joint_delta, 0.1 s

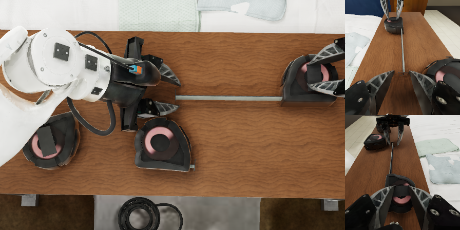R joints -61 -19 48 -96 27 6 69, 365 -226 46, 3 68 -74, 100 -4 1, 37. L joints 67 -47 -50 -108 -9 30 -62, 337 13 17, -4 -71 -70, -100 5 1, 35. Camera 142 5 860, 19 1 -98, 1 -100 -1

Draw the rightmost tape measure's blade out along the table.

R497501497502496501499500 L498501500502503500502502
